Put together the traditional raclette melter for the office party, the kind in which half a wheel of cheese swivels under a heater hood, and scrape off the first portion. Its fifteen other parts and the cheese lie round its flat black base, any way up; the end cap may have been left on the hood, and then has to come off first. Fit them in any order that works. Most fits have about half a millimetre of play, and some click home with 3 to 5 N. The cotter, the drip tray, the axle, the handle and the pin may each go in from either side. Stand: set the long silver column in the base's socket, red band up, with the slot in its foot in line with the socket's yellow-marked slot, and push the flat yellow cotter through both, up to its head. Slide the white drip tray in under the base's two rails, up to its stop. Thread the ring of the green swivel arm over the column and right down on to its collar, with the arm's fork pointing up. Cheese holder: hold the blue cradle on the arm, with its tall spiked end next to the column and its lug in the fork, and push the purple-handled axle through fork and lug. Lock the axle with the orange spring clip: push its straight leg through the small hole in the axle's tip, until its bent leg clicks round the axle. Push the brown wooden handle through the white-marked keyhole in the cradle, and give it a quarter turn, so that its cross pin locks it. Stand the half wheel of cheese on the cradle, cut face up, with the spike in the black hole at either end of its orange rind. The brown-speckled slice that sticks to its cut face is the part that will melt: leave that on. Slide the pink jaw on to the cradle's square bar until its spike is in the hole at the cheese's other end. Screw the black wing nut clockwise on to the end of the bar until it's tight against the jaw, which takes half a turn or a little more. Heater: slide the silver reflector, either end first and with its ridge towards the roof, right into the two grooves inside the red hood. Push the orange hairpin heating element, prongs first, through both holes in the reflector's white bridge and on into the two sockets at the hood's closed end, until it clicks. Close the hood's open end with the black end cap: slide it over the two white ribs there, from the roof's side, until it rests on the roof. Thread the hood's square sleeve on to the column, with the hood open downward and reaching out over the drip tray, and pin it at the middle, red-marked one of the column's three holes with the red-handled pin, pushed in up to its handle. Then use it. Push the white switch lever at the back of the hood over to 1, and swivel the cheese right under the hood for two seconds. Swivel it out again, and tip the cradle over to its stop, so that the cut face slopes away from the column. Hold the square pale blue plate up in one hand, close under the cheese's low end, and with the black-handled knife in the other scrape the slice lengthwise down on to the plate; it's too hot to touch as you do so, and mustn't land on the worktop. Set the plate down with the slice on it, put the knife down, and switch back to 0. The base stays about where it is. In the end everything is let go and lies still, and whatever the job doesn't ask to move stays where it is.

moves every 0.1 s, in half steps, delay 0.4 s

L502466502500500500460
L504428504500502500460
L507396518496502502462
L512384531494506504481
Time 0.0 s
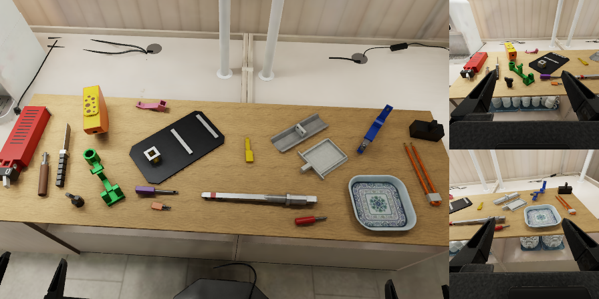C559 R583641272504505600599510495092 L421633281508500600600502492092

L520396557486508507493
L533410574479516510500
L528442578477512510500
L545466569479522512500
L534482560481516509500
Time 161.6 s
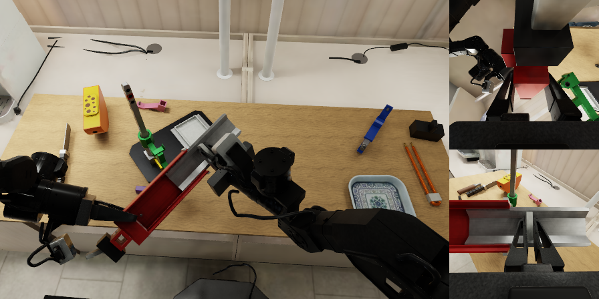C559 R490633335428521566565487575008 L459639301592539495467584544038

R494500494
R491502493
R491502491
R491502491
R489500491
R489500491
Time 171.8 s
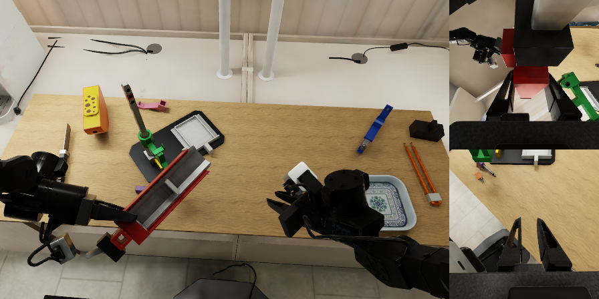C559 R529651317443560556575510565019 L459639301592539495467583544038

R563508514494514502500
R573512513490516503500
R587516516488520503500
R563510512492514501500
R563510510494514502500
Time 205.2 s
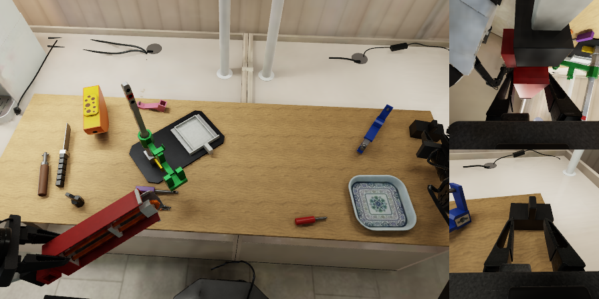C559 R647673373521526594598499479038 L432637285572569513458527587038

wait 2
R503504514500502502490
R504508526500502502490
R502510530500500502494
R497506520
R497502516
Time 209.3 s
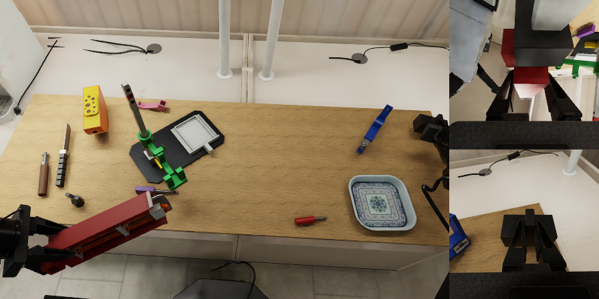C559 R648668383524535590595511471011 L436636289565575511468514594038

R469456486490516527490 L554480550531526510490
R471456484490516525490 L558478548531526508490
R483464489495512516490 L543482535520518505490
R483468485495510514490 L544484533520516505490
R480474477491514521490 L553482540526518504490
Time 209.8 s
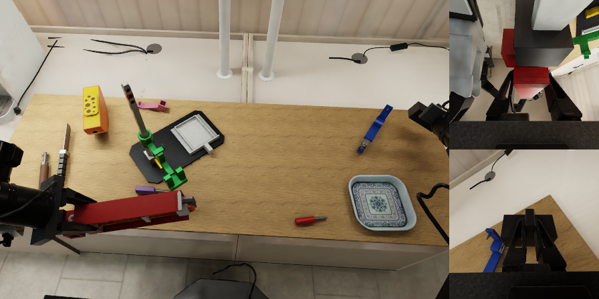C559 R640658382526549583584531456011 L445633299558580513489491599038

R481472479493512517490 L553480536524518502490
R481466479495512514490 L555482534522516500490
R482468473493514519490 L563480536526516500490
R482470473493512517490 L563480536526516498490
R484470471495512514490 L564480532526516498490
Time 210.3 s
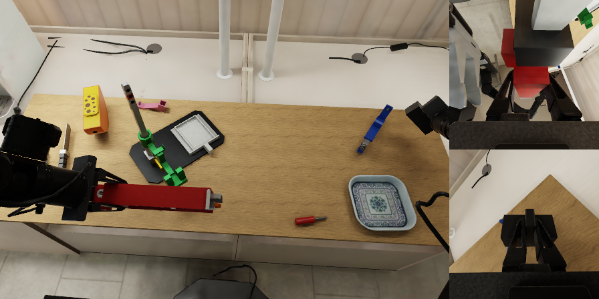C559 R635654377525562575570541442011 L456629308557580518507473596038

R482472467493514517490 L568480531526516498490
R482472465493514517490 L572480529526516496490
R482472465493514517490 L574482529526516494490
R481474463493514517490 L576484527526516494490
R481474463493514517490 L578482527528516494490
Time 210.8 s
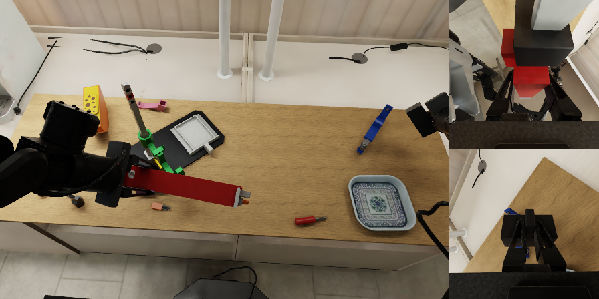C559 R630649369523572566553547430011 L472626315560576525521455587038

R490480477497508510490 L551484518520508495490
R490480475497508508490 L553486516520508495490
R488482465495512514490 L565486517524510494490
R483478459493512517490 L581488518526514492490
R490478475497508510490 L557490514520510493490
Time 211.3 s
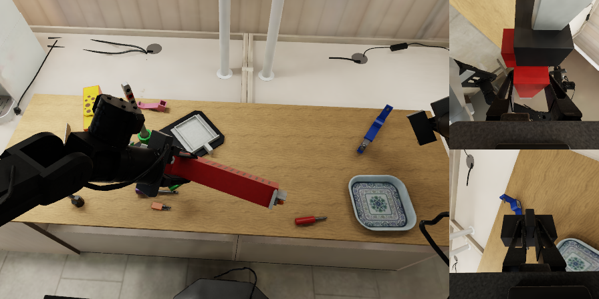C559 R625646361519580557537548421011 L489625320566569528530441575038

R490482473497510510490 L555492514520508493490
R487484463495514516490 L565494515523510490490
R485480455493514519490 L579498513525512490490
R494482470497510510490 L557498508518508493490
R494484472497510510490 L555500508520508493490
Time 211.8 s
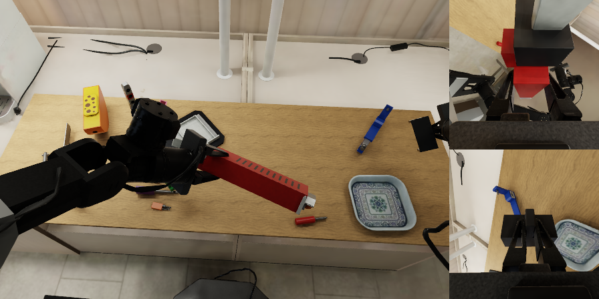C559 R623644354516585551525547415011 L501626322570564531534431564038

R487486463495512514490 L565500511525508490490
R485484455493514517490 L575508509525508488490
R492484468497510512490 L554508502518508493490
R490490469495510512490 L548512503520506493490
R485492463493514517490 L554514504523506488490
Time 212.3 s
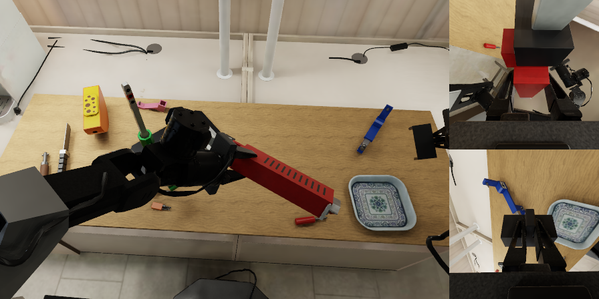C559 R618642344509590543508543410011 L517629325577554534535420548038

R483488455493514519490 L564524504525506488490
R492488468497510510490 L546520499518504493490
R490490469495510510490 L538524499517504491490
R481494463493512517490 L538526501523504486490
R479492457491514519490 L542540499525504488490
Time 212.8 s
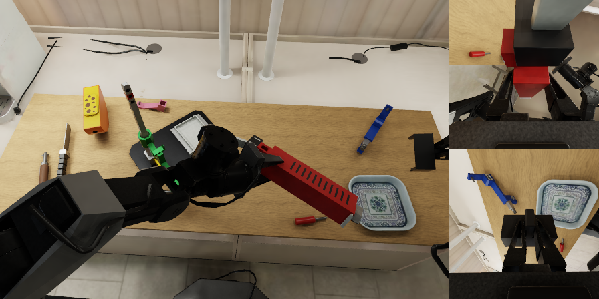C559 R614640335500593537492537407011 L531637324582546535535412532038

R490490471495510512490 L530532496516502495490
R486492467495510514490 L520532495516502493490
R477492458491516521490 L518528497523502486490
R479492459491514519490 L514530497519500489490
R475494460491516521490 L506518500508498495490
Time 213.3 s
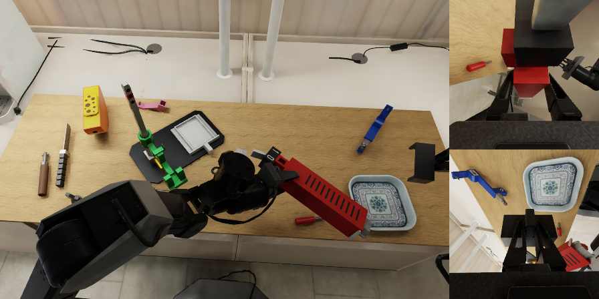C559 R610639328493595532480530407011 L539649323585539536534408520038

R468498450488520527490 L506486502506498494490
R462502443486520529490 L507462508507498489490
R460506445484520529490 L505464508507498491490
R454516445482518529490 L505466508507498491490
R452524447482518527490 L505468508505498492490
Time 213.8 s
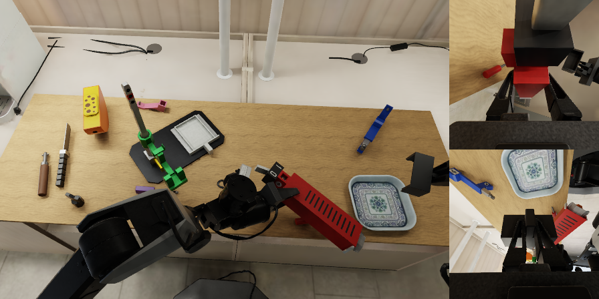C559 R603638319480594526464517408011 L541660321586535537533406511038

R456534451481514521490 L504474506504498494490
R463536458485508515490 L502486504
R470534466489504513490 L500494502
R476524476493502511490
R481520483494502506490
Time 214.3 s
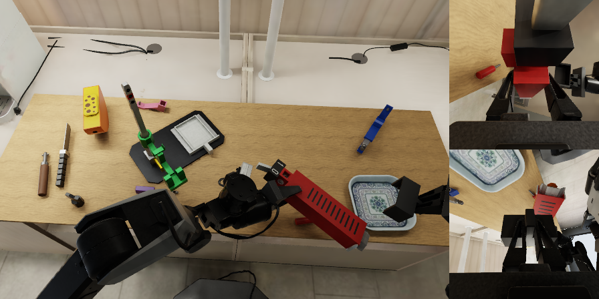C559 R592642306460590515448491415011 L542657321587531538530405509038

R485520489
R487518491498500502490
R491512491
R491510493
R492510495500502502490
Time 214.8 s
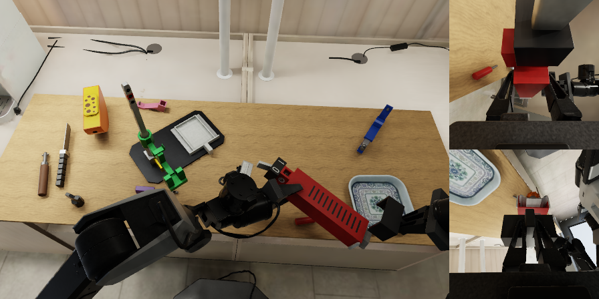C559 R586650299453588509446479419011 L542655321587530538529405509038

R492510495
R494510494
R494506496
hold
hold
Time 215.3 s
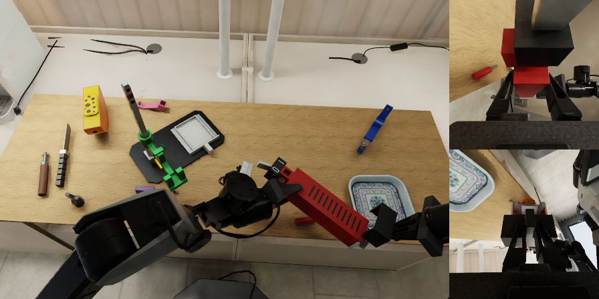C559 R584654297452587507445476420011 L542655321587530538529405508038

hold
hold
hold
hold
hold
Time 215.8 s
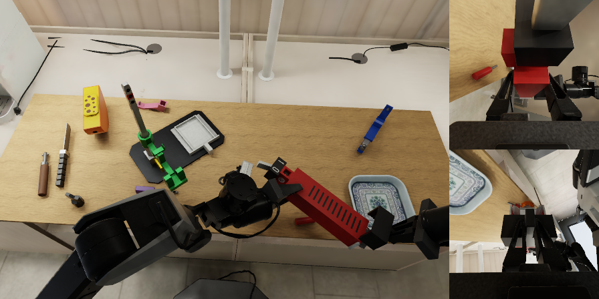C559 R584655297451587507445476420011 L542655321587530538529405508038

hold
R502504498498500502490
R504510496
R506510494496500502490
R502512496
R498514498
R496512498
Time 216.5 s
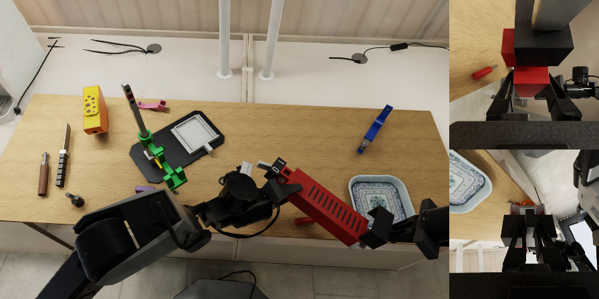C559 R583655297451587508446476420011 L542655321587530538529405509038

R498508498
R500504500
hold
hold
R500506500
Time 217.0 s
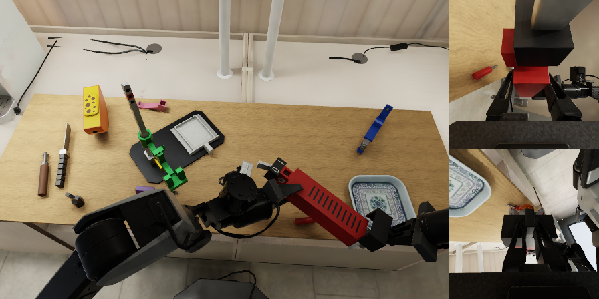C559 R583657296451587507446476420011 L542655321587530538529405509038

R500506500
R498506500
R498508500
R498508498
R498510498
R496512498
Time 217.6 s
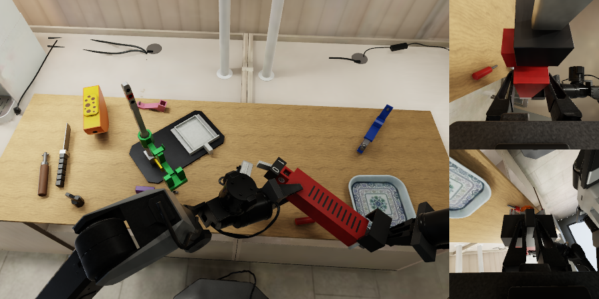C559 R583657296450587507446475420011 L542655321587530538529405509038

R496516498 L502496502
R496516496 L504494500
R496516496 L504490500
R494518496 L504486500
R500500500500500500490 L504484500
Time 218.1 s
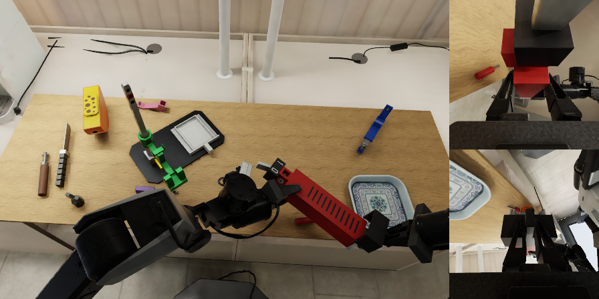C559 R583659296450586508445476420011 L541657321587532538530405509038

R500500500 L506482500502500494490
L506482500502500494490
R502502498 L504484502
R502500496 L504486502
R504498498 L504486502
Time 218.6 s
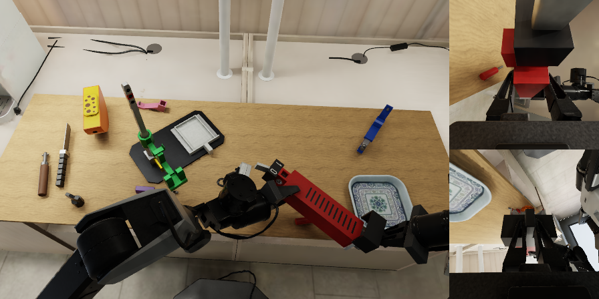C559 R582661297451586509445477420011 L541658322586533539532406510038

R504498498 L504488500
R504500498 L502490500
R504500498 L502492498
R506498498 L502494498
R506498498 L502496498
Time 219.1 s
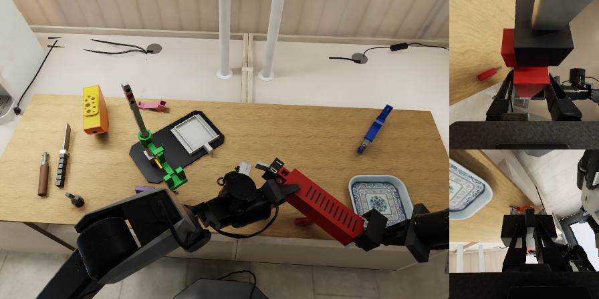C559 R583660297450586510445477420011 L541657322586532539531405509038

R506500498
R506500496
R506500496
R504500498
R504502498
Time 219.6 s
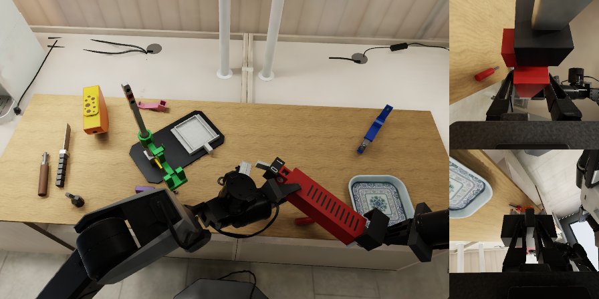C559 R583659297450586509445476420011 L541656322587531539530405509038

R504504498
R504504498
R508492497
R512480501500500498490
R512476503 L498506502
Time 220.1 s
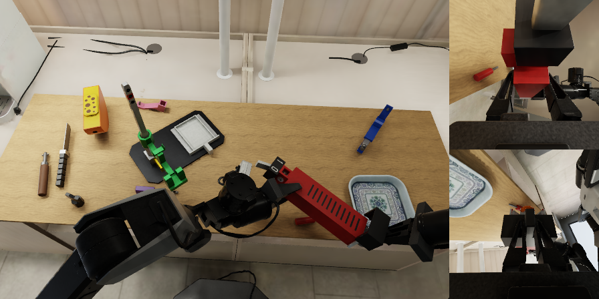C559 R583658297450586509445477420011 L541656322587530539529405509038

R512478503 L496512502
R506490502 L494520502498500506490
R502500500 L494524500499500508490
L494524498499500508490
L494524498498500506490
L494520498
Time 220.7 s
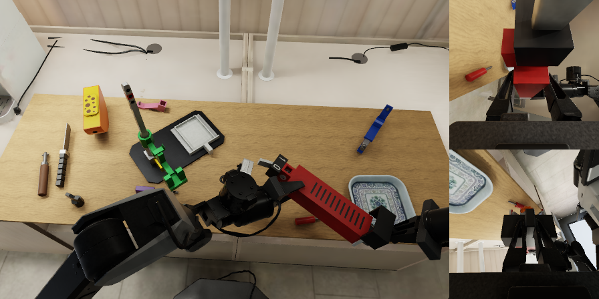C559 R584654297450586508445476420011 L543653322588527539526404508038

L496518500
L498510500
L500506500
hold
hold
